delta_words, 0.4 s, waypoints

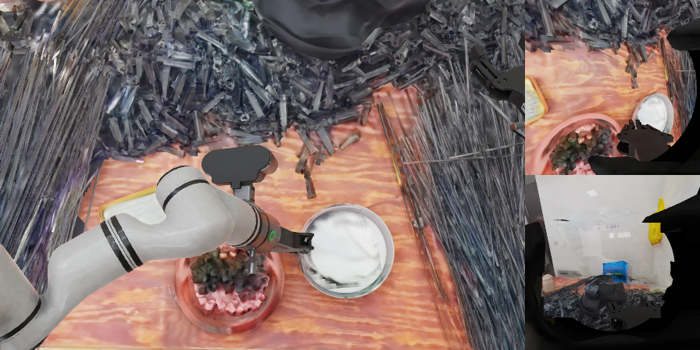R 316 658 352, -25 29 92, 97 2 26, 62. L 57 874 124, 41 91 -1, 91 -41 -2, 10. Camera 908, 0 96 27, 100 0 0

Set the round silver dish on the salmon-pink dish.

L up 5 near 1 tipaway 0 close 10
